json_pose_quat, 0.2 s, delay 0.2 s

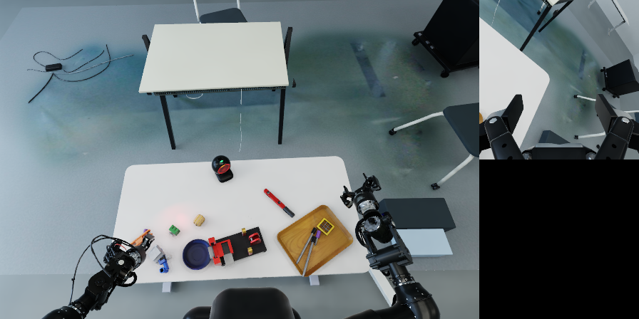R 529 -463 301, 87 -8 -48, 29 -70 65, 87. L 321 400 124, 46 -2 -89, 76 -50 41, 72. Camera 79 -10 1292, 49 1 -87, -1 -100 -2
{"right": {"position": [0.529, -0.463, 0.301], "rotation": [0.226, 0.801, 0.313, 0.457], "gripper": 0.087}, "left": {"position": [0.321, 0.400, 0.124], "rotation": [0.129, 0.842, 0.484, 0.200], "gripper": 0.072}}

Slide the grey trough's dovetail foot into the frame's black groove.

{"right": {"position": [0.529, -0.464, 0.303], "rotation": [0.227, 0.802, 0.313, 0.456]}, "left": {"position": [0.315, 0.407, 0.074], "rotation": [0.058, 0.905, 0.388, 0.163]}}
